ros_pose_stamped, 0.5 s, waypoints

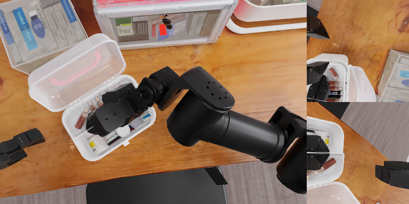R 283 139 128, -19 64 -74, 88 44 16, 2. L 249 267 202, 21 -20 -96, 47 -83 28, 53. Camera 197 -3 840, 18 -2 -98, -12 -99 0
right_pose: {position: {x: 0.2828, y: 0.1392, z: 0.1279}, orientation: {x: -0.466, y: -0.809, z: -0.246, w: 0.260}}
right_gripper: {position: 0.0023}
left_pose: {position: {x: 0.2491, y: 0.2673, z: 0.2021}, orientation: {x: 0.954, y: 0.259, z: 0.076, w: 0.127}}
left_gripper: {position: 0.0526}

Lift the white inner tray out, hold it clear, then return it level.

right_pose: {position: {x: 0.2788, y: 0.0806, z: 0.1573}, orientation: {x: -0.464, y: -0.810, z: -0.256, w: 0.252}}
right_gripper: {position: 0.0000}
left_pose: {position: {x: 0.2492, y: 0.2673, z: 0.2021}, orientation: {x: 0.954, y: 0.261, z: 0.075, w: 0.126}}
left_gripper: {position: 0.0538}
